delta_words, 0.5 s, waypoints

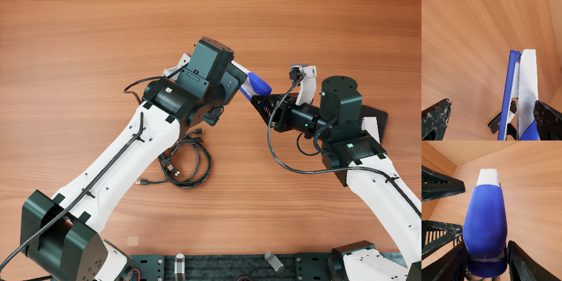R 93 692 321, -72 42 56, 67 65 37, 34. L 19 683 344, 35 79 49, 53 -61 59, 74. Camera 888, -2 95 32, 100 2 0

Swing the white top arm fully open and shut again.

R right 31 down 75 near 18 tipaway 14 ccw 15 tipright 12 close 34 L right 49 down 46 near 12 tipnear 24 ccw 2 tipright 3 close 1
